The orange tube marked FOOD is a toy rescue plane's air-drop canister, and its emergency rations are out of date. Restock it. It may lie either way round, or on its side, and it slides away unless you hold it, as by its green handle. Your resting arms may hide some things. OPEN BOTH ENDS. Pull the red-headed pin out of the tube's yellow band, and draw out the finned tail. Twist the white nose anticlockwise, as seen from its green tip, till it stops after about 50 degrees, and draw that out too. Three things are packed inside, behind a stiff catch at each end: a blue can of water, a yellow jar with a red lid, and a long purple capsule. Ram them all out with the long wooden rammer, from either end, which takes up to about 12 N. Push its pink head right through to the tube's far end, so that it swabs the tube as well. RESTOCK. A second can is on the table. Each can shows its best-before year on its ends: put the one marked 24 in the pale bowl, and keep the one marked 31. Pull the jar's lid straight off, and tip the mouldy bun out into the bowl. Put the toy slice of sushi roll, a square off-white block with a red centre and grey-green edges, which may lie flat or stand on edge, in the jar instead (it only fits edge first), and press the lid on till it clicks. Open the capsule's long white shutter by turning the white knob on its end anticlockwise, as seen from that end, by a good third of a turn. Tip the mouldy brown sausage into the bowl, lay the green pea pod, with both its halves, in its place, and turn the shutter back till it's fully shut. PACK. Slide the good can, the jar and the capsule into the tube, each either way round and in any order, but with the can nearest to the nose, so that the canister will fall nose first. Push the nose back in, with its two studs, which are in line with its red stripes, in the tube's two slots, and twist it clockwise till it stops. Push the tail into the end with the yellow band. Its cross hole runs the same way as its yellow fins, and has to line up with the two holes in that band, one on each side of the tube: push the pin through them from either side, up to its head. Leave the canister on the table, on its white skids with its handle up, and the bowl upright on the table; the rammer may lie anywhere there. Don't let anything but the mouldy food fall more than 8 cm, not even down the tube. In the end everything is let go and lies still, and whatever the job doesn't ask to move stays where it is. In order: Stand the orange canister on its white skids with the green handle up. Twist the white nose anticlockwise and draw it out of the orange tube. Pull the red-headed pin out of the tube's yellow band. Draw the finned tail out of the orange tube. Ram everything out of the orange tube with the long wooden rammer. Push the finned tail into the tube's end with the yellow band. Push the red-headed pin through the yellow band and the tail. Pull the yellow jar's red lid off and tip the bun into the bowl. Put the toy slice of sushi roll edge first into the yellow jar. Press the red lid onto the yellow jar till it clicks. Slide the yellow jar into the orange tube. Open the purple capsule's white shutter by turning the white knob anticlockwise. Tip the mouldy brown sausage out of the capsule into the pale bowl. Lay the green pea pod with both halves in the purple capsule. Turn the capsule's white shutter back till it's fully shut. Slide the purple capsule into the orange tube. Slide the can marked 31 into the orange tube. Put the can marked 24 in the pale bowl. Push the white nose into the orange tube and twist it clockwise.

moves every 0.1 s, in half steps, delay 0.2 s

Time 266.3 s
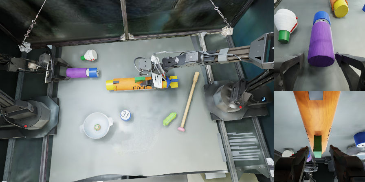C571 R500686326432573496506500400044 L409701344588547502495506600060

L503500495
L503502495
L503502495
L503502495
L502500496
L501500494
L503500495
L500500496
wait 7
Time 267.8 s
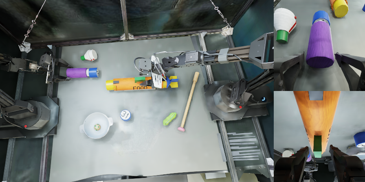C571 R500686326432573496506500400044 L409701343588547501495506600060

hold
L500500500500500500475
L500500500500500500475
L500500500500500500483
L500500500500500500483
